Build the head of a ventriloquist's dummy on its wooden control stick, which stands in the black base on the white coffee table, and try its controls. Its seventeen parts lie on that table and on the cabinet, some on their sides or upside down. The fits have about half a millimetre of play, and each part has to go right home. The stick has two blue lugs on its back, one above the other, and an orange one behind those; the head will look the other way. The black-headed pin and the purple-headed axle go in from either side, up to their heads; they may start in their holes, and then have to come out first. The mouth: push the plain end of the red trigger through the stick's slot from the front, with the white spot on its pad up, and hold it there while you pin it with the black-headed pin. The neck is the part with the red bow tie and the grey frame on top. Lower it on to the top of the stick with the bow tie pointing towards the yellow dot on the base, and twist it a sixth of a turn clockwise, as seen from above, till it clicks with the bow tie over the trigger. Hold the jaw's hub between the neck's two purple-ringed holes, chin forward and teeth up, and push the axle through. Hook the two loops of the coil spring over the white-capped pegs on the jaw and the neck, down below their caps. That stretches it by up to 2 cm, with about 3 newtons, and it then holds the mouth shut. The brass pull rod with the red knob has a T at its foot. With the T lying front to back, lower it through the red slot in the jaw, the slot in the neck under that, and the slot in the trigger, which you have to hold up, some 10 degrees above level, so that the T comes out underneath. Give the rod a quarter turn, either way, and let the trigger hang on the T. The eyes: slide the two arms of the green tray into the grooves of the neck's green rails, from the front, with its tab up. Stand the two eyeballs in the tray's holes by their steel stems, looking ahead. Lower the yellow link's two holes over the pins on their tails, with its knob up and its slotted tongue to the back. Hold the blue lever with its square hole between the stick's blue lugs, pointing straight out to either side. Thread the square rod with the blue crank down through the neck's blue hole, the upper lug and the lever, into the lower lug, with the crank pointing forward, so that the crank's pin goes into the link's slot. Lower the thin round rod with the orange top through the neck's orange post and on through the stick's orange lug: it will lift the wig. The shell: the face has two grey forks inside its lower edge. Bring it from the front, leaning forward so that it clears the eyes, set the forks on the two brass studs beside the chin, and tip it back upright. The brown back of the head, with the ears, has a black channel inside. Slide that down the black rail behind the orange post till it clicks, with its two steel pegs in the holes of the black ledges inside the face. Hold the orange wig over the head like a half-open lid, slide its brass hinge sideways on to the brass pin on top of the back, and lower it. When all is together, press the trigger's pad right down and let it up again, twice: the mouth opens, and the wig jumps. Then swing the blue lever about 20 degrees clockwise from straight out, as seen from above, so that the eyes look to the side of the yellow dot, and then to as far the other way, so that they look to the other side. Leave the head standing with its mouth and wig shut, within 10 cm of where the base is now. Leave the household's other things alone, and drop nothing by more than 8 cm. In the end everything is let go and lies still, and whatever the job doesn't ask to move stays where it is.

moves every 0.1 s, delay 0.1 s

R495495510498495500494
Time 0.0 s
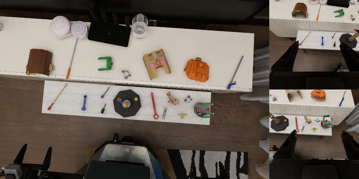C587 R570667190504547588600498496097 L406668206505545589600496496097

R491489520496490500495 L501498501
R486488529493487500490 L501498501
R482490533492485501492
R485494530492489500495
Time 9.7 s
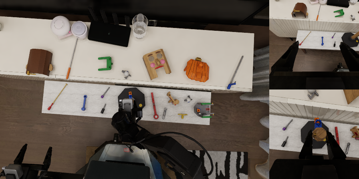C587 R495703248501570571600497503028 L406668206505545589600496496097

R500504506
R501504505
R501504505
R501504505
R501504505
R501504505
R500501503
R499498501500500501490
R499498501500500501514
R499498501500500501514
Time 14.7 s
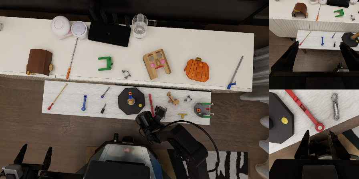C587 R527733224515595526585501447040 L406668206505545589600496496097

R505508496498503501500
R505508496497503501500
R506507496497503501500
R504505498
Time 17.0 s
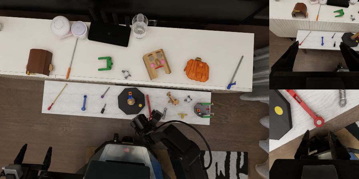C587 R522736218514597521582501443040 L406668206505545589600496496097

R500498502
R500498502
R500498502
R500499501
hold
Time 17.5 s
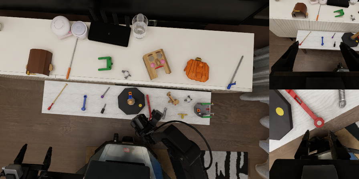C587 R522735219514597522582501443040 L406668206505545589600496496097

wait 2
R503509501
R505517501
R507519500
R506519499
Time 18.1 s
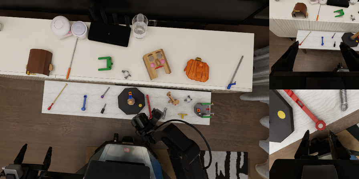C587 R522737220514596524582502443040 L406668206505545589600496496097

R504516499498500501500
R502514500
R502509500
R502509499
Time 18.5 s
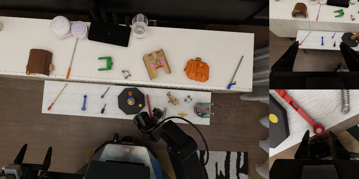C587 R524742220514596522582502443040 L406668206505545589600496496097

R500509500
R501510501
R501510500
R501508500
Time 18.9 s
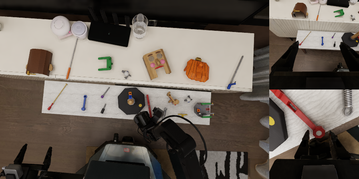C587 R524745221514596522582502443040 L406668206505545589600496496097

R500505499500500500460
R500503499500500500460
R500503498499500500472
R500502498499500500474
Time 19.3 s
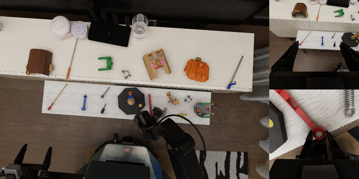C587 R524746221514596523582502442027 L406668206505545589600496496097

R500502498499500500474
R500502499500500500474
R500502499
R500502498
R500502498
R500502499
R500502499
R500502498
R500502498
R500502499
R500494499 L504497514496502499492
R499485498 L508494528493504499492
R499485500 L508495524493504499495
R498484502 L511501524494504499489
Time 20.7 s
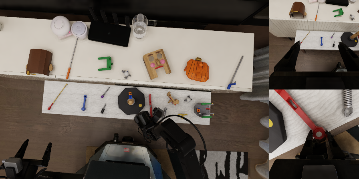C587 R524744221514597522582501442027 L408666213509551586600494492090

R498484502 L513504529494503499489
R499482501 L515510534491504500494
R499486502 L511507522494503500500
R499491502 L510509521495501501490
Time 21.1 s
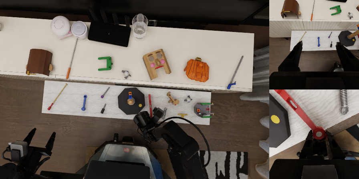C587 R524740221514597522582502442027 L413668223513558580599493489079

R500495501 L515513524495503500490
R500497501 L522521527492505500494
R500497501 L513514519495502501500
R500497501 L515515516495503500490
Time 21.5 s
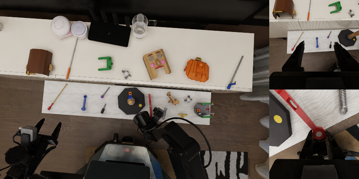C587 R524739221514597522582502442027 L417673230515563576599493486070

R500497500 L518519518495503500490
L522526521494504501495
L516519513496503501500
L515519510496503501490
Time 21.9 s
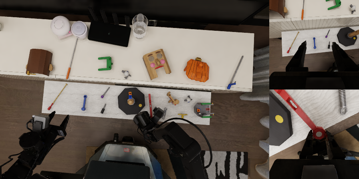C587 R524738221513596523582502442027 L425682237517569570598493482060

L519522510496503501490
L523530512494504502494
L516522507496503501500
L515521505497502501490
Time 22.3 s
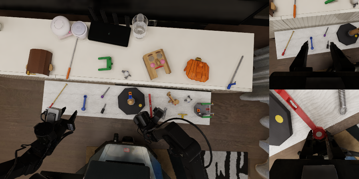C587 R524738221514596523582502442027 L431690240519573565597494478051

L518525504497503501490
L523534503494504502494
L515524501495502502500
L515522500497502501489
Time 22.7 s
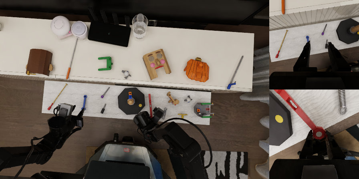C587 R524738221514596523582502442027 L437700241519577561597495475041

L517525499497503501489
L520535496495504502493
L513525496496503502500
L512523495497502502500
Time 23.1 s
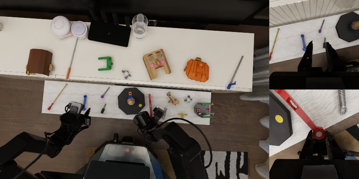C587 R524738221514596523582502442027 L443708240520580557596495472030

L514526493498503502500
L518534489496504502500
L511526490496503502500
L509523490497502502500
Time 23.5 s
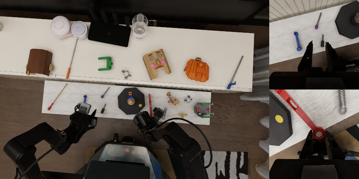C587 R524738221514596523582502442027 L447719237520582553595497469030

L510524489497502502500
L511528485496503502500
L508525486496503502500
L504518489497502502500
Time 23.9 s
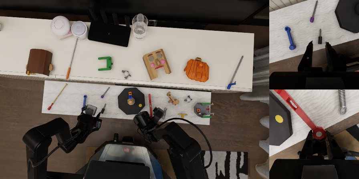C587 R524738221514596523582502442027 L451727233520585549594498466030

L502513491
L501511492498501501500
L501510493
L500508494499501501500
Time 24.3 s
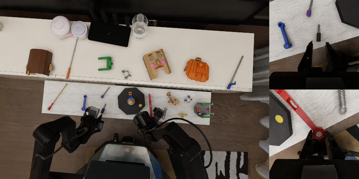C587 R524738221514596523582502442027 L451732230519586546593499464030

L500507494499501501500
L501506494
L501506493498501501500
L500506494
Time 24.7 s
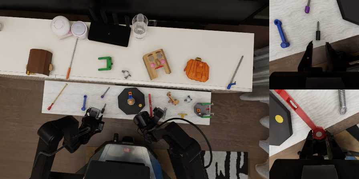C587 R524738221514596523582502442027 L452735229519587545593499464030

L500503497
L500502498
hold
hold
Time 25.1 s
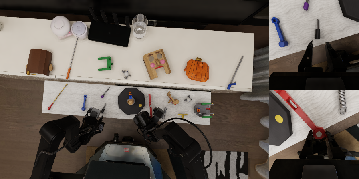C587 R524738221514596523582502442027 L452736228519588544593499463030

L500509503
L500516505
L499516505
L500513507500499501500
L501511506
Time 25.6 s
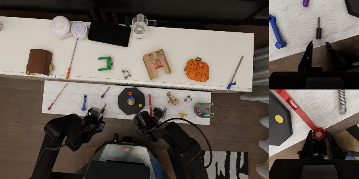C587 R524738221514596523582502442027 L451740228517588544593500464030

L501509506
L499507502
L500506503
L501507504
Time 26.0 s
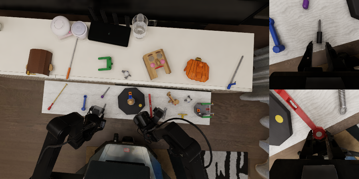C587 R524738221514596523582502442027 L452743230517588544593500464030

L501508505
L500508504
L499505503
L499503501500500501470
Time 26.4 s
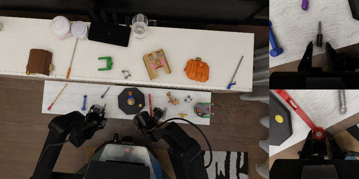C587 R524738221514596523582502442027 L452746232517588545593500464030

L499501501500500500470
L500501500500500500484
L499501500500500500487
L499501500500500500487
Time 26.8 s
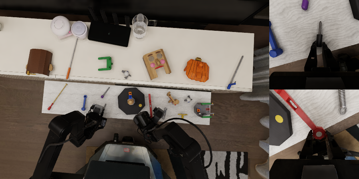C587 R524738221514596523582502442027 L452746232517588545593500464014

L499501500499500501487
hold
hold
hold
hold
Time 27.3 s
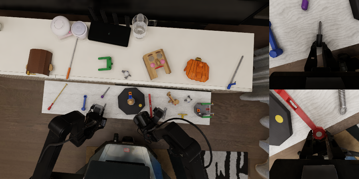C587 R524738221514596523582502442027 L453746232517588544593500464013

R502490493 L500487499
R505479486 L501474499
R503471480 L508471502500505499490
R499467478501499500490 L514475506501509498490
R496471480 L512483506500509499490
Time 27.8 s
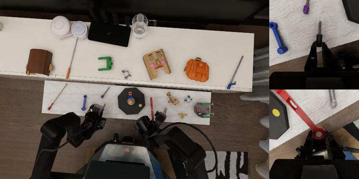C587 R526730214515596522581501441027 L453738232518589542591501459013

R484477483501498499490 L514489508500510499490
R473482485501498498490 L515492509500512499490
R468486487501496499490 L514493510500511499490
R465491489501496500490 L514493510500512499490
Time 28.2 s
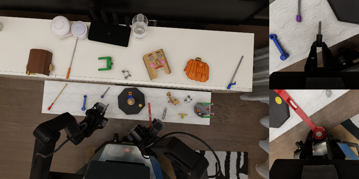C587 R520723209517596523582499442027 L457737233523590537585500447013

R463495489501497499490 L515492510501513499490
R464498491502497498490 L513492511501511499490
R465500491502496498490 L515491512501513498490
R466501490501496499490 L517490513501517498490
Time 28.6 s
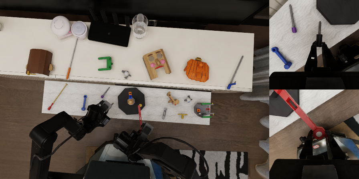C587 R507720205519595527583499444027 L463735236531590531572499430013

R477502493 L518488515502518497490
R489503496 L518487515502517497490
R498502499 L516485515502517497490
L516484515503517496490
